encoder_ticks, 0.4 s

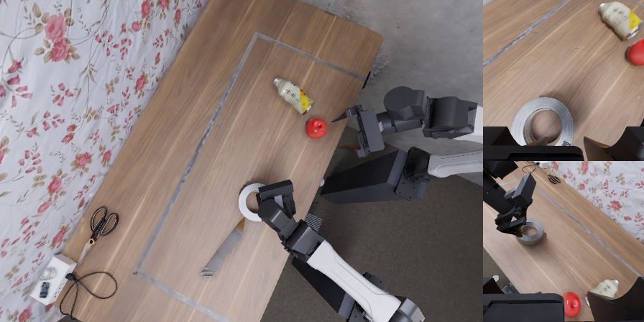R joints 9 79 83 -46 -17 -33, 358 -169 264, 66 39 -64, 66 -71 25, 73. L joints -17 111 90 -35 21 27, 435 77 106, 40 -49 -78, -76 -65 2, 57. Camera 519 143 987, 8 -16 -98, -91 -43 0
2148,2943,2994,1525,1858,1671,73,1859,3315,3070,1652,2284,2351,57

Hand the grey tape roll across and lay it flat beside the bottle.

2148,2943,2994,1525,1858,1671,73,1834,3391,3001,1806,2266,2327,59
